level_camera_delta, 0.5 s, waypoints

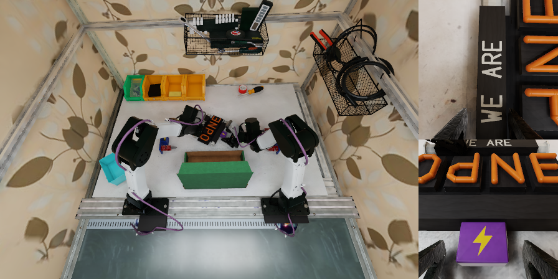R 60 825 482, -76 50 41, 48 0 88, 61. L -87 810 522, 28 82 50, 88 0 -48, 34. Camera 840, -3 87 49, 100 4 0

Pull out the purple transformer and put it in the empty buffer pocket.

R500500500500500500482 L500500500500500500482
